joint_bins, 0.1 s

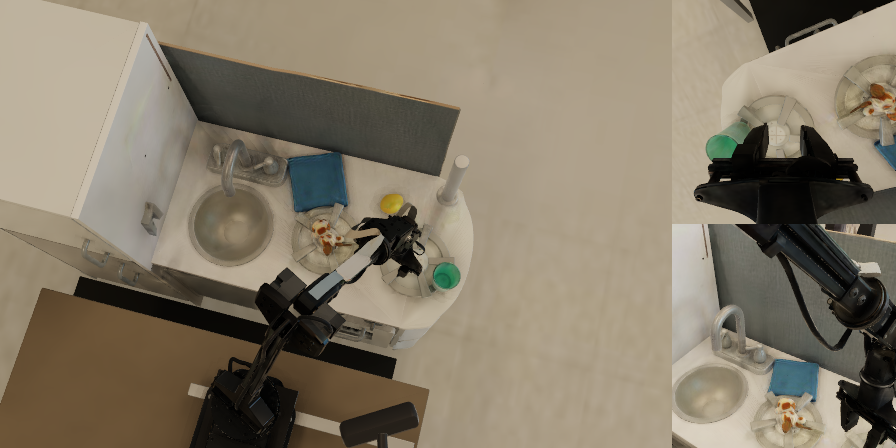R joints -27 27 16 -5 52 -3, 287 -162 133, -11 -4 -99, 34 94 -8, 34. Camera 30 -155 1368, 23 8 -97, 27 -96 -2

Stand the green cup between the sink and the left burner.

124 134 119 128 128 132 151
